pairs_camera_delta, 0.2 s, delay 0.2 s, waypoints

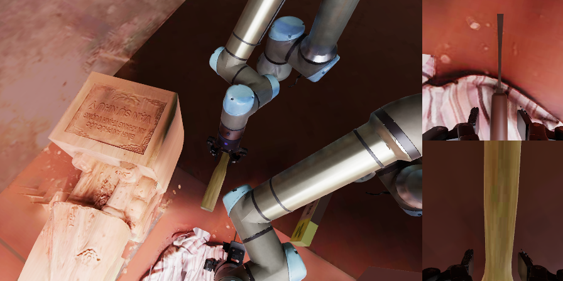R 45 70 892, -9 60 80, 94 32 -14, 51. L 51 384 766, 4 27 96, 96 27 -11, 44. Camera 878, 0 -38 -92

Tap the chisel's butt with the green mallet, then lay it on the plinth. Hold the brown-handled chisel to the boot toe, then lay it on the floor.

R: position x=+0 y=+1 z=+3 rotation rx=+0.1 ry=+0.2 rz=+0.0 grip=-50 | L: position x=+1 y=+1 z=+3 rotation rx=+0.2 ry=+0.3 rz=+0.4 grip=-44
